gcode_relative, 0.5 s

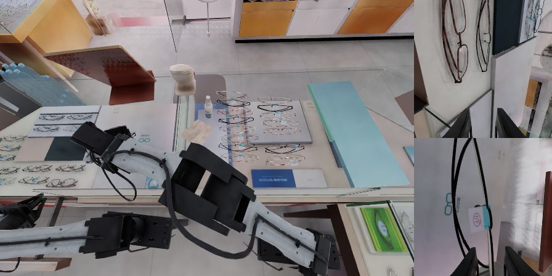R 281 345 253, 58 45 -68, 67 22 71, 22. L 55 680 117, 79 8 -61, 60 6 80, 21. Camera 52 0 767, 43 8 -90, 9 -99 -4

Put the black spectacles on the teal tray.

T1 G91 G1 X5.3 Y2.2 Z-5.5 A0.0 B0.0 C0.0 S21.8
T2 G91 G1 X-4.3 Y0.0 Z5.1 A0.0 B0.9 C0.5 S21.9
